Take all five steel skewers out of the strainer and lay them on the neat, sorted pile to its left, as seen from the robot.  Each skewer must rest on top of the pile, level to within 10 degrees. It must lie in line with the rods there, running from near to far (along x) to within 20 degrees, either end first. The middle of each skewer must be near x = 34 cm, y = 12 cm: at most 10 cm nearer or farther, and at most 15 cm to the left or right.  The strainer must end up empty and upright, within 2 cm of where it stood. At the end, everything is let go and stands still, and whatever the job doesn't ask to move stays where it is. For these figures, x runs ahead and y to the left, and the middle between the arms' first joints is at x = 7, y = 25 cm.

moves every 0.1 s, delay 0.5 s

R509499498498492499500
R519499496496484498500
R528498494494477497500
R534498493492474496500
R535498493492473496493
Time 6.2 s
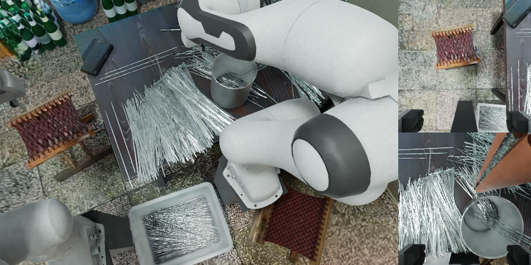C569 R515668382502600497593499537078e557580277 L370663326498600504592500538079e415580216

R534499493492472495493
R533500494493472494500
R533502494493472494500
R533504496493472493500
R533506496493472493500
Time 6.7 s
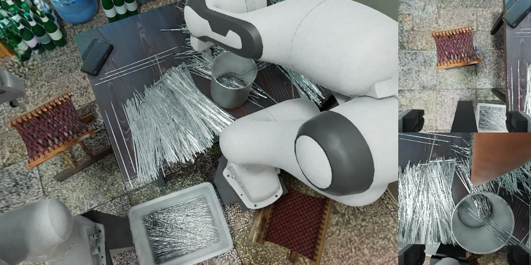C569 R523668381507599492582498558072e558580277 L370663326498600504592500538078e415580216

R533509497493472492494
R532513497493472491494
R531517498493473490500
R531520500494473490500
R528523502495474490500
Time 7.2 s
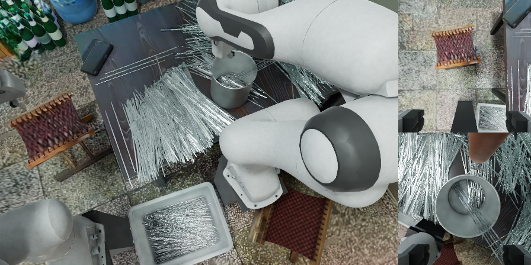C569 R534669381519598489558498581070e560580277 L370663326498600504592500538078e415580216

R525524504496476491500
R520523503496480493500
R516521503497484494495
R513519503498487495495
R511517503498489496500
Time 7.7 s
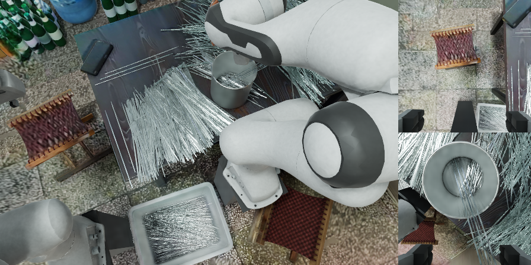C569 R545673381534594492529498596064e561580278 L370663326498600504592500538078e415580216

R509516503498490497505
R509515503499491498500e501497508
R509514503499492498500e502497508
R508514502499492498500
R505512501499493498500
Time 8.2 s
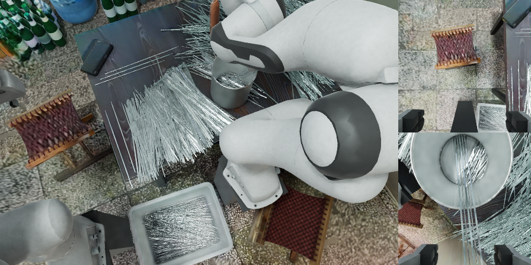C569 R551679382543590497510499600058e560579280 L370663326498600504592500538078e415580216

R502510500499495499500
R501508500499496500500
R500506500499497500500
R500506500
R500506500
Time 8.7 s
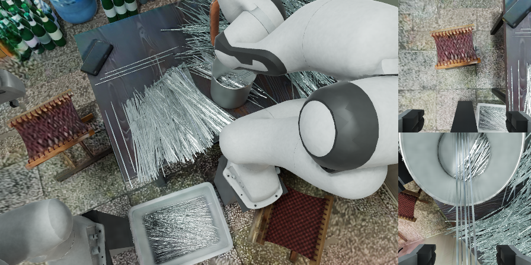C569 R553682383547588500502499600058e560578282 L370663326498600504592500538078e415580216

R500505499
R500504499
R500501500
hold
hold
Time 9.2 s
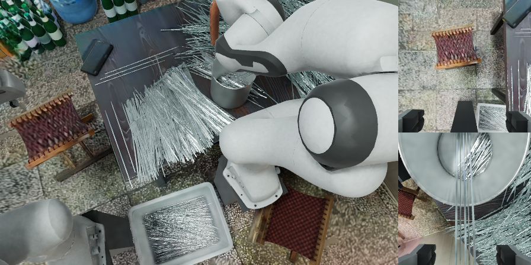C569 R553683383548588501500499600058e560578283 L370663326498600504592500538078e415580216

hold
R504508501
R508515501
R511520500
R509516499
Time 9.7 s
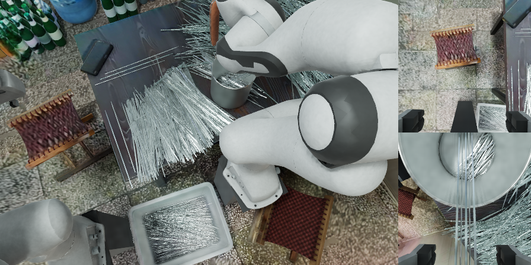C569 R553684383547588501498500600058e560578284 L370663326498600504592500538078e415580216

R509515499
R509513500501503500500
R509512500501504500500
R509512500501504500500
R507509500501504499500
R507509500501504499500
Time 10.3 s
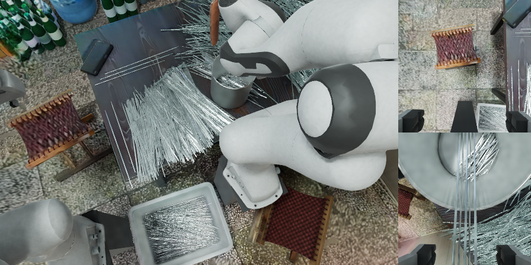C569 R555688383547588501496501600058e559577286 L370663326498600504592500538078e415580216

R507510500502504499500
R508510500502504499500
R507508500502504499500e500498508
R505505499501504499500e501499505
R503503499501504500500
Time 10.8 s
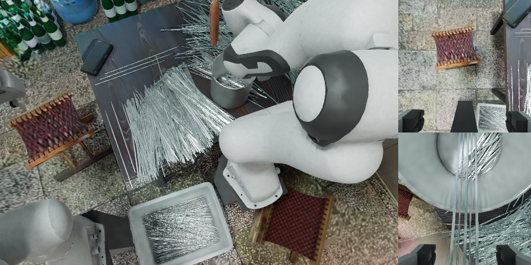C569 R557692383546589501496502600058e558576290 L370663326498600504592500538078e415580216

R500502500502503500500
R499501500502503499500
R499501500502503499500
R499501500501502499460
R500501500501502500460
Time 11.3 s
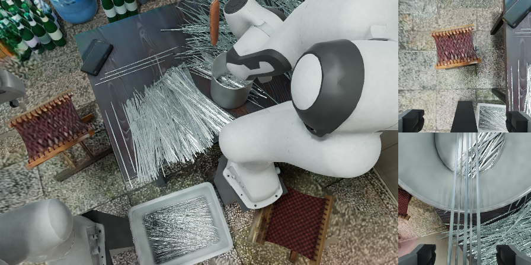C569 R559694383547588500497502600058e558575292 L370663326498600504592500538078e415580216

R500500500500501500460
R500500500500500500478
R500500500500500500488
R500500500500500500488
R500500500500500500488
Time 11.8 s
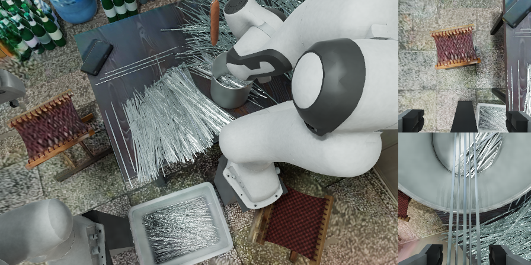C569 R559694383547588500499500600022e558575292 L370663326498600504592500538078e415580216

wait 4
R505484500
R511468500
R517447500500500502490
R521429499500499504490
R521419497499499507490
R521416494499499510490
R520417492499498513490
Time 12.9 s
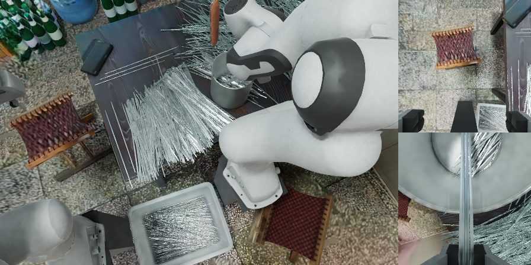C569 R560693384548588500500500600012e559577290 L370663326498600504592500538078e415580216

R519419491499498515490
R513442491498498513490
R508465491498498509490
R503485491497497506490
R500495492497497504490
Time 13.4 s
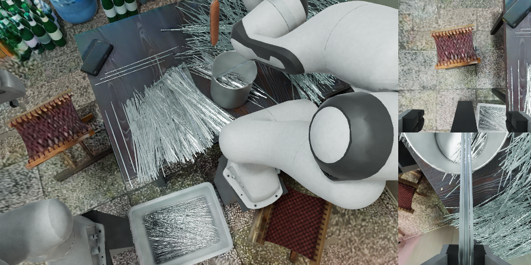C569 R566668386545590501501499600012e564582275 L370663326498600504592500538078e415580216

R500497493496498504490
R500497493497498503490
R501496494498498503490
R502496496
R502496497
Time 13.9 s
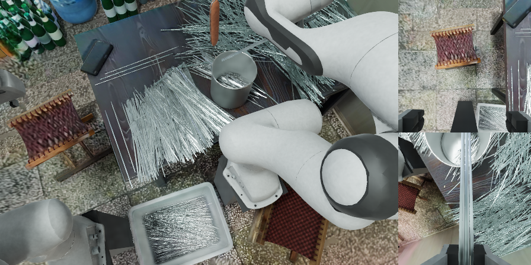C569 R570655385537593502501497600012e568588266 L370663326498600504592500538078e415580216

R501497498
hold
hold
hold
hold
